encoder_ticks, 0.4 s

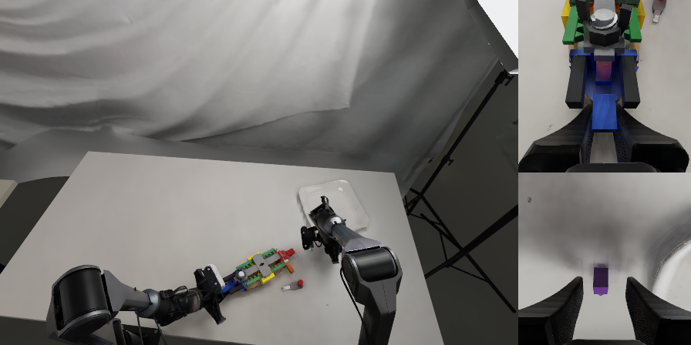R joints 15 117 -71 -26 56 -65, 359 -284 34, 4 -37 -93, 100 9 0, 42. L joints -54 96 -14 -2 -31 0, 180 64 29, 44 -56 -70, -80 -60 -2, 18. Camera -70 -37 919, 64 3 -77, 9 -100 3
2224,3374,1242,1750,2686,1313,42,1436,3136,1892,2029,1691,2051,18

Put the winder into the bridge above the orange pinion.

2214,3389,1260,1742,2655,1321,41,1436,3136,1892,2029,1691,2051,3
